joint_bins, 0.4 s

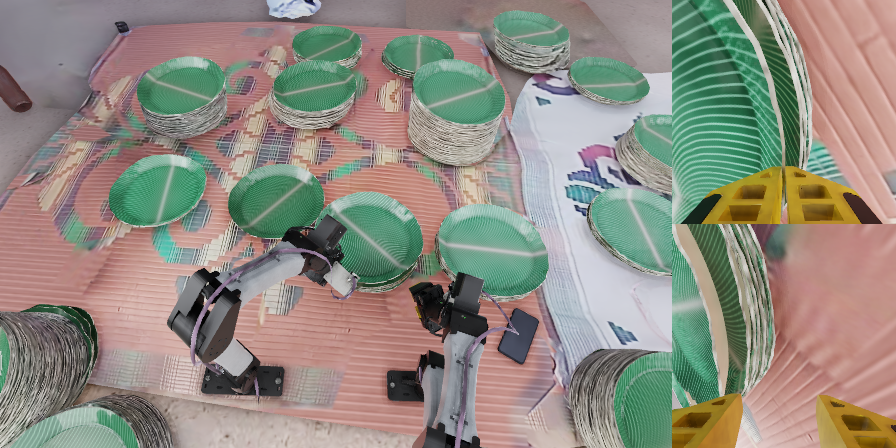R joints -18 37 26 -49 -30 50, 188 -204 105, 57 34 -75, -65 -37 -66, 40. L joints -37 87 59 -40 1 92, 271 18 102, 29 -25 -92, -71 59 -39, 2. Camera -185 -5 982, 57 2 -82, 3 -100 0

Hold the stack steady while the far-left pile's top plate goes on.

128 128 128 128 128 128 109 128 129 124 133 128 128 0
